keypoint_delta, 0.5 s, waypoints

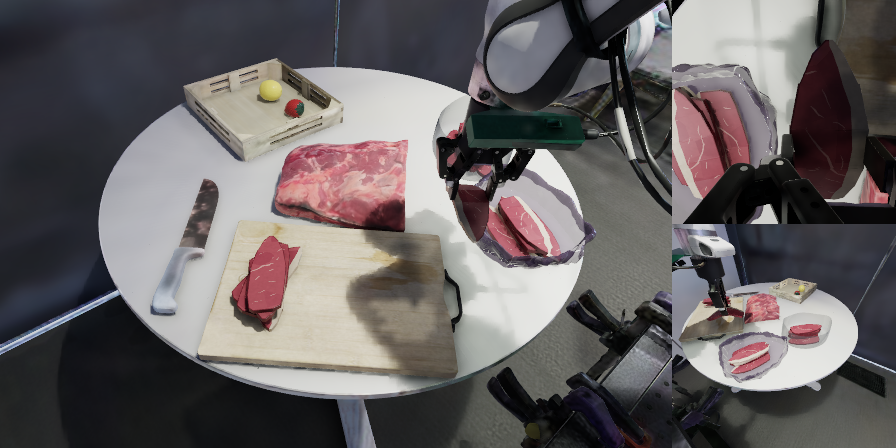R 230 456 526, 1 100 -5, -100 1 0, 56. Camera 606, 2 71 70, 100 -3 0

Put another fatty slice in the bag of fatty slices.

R613506539468500521528499500
